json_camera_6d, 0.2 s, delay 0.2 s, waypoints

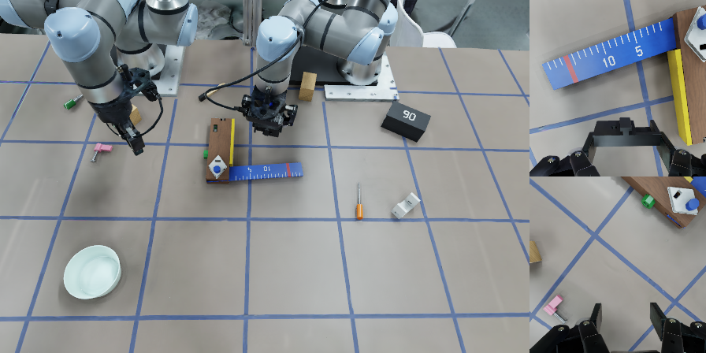R -320 -81 786, -4 50 86, 66 67 -35, 59. L 8 -139 901, -5 43 90, -98 -21 5, 70. Camera 803, 5 -51 -86
{"right": {"position": [-0.320, -0.081, 0.786], "rotation": [0.753, -0.551, 0.360, 0.657, 0.666, -0.354], "gripper": 0.059}, "left": {"position": [0.008, -0.139, 0.901], "rotation": [-0.210, 0.880, -0.425, -0.976, -0.211, 0.047], "gripper": 0.070}}

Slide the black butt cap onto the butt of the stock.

{"right": {"position": [-0.320, -0.081, 0.785], "rotation": [0.753, -0.550, 0.362, 0.656, 0.666, -0.355], "gripper": 0.059}, "left": {"position": [-0.048, -0.170, 0.919], "rotation": [-0.136, 0.900, -0.414, -0.989, -0.147, 0.006], "gripper": 0.030}}
